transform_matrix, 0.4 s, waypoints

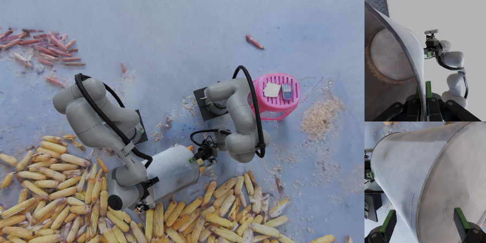R 347 -255 403, -6 33 -94, 12 -94 -34, 86. L 310 1 251, 23 -79 58, -8 57 82, 5. Camera 307 -56 1672, -18 6 -98, 32 95 0
right matrix: 0.992 0.115 -0.060 0.347 0.129 -0.935 0.330 -0.255 -0.018 -0.335 -0.942 0.403; gripper: 0.086
left matrix: 0.971 -0.076 0.227 0.310 0.229 0.574 -0.786 0.001 -0.071 0.815 0.575 0.251; gripper: 0.005

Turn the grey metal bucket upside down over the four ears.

right matrix: 0.991 0.122 -0.048 0.345 0.131 -0.932 0.338 -0.250 -0.003 -0.341 -0.940 0.399
left matrix: 0.971 -0.071 0.228 0.308 0.228 0.556 -0.799 -0.001 -0.071 0.828 0.556 0.247; gripper: 0.057
